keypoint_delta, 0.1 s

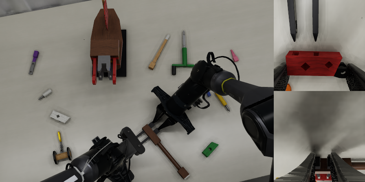R 68 887 210, -50 77 -39, 62 0 -79, 19. L -62 885 85, 0 100 0, 60 0 -80, 75. Camera 904, 0 94 33, 100 0 0

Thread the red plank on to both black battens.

R500500499504500497498500504 L501499501496500510508501491
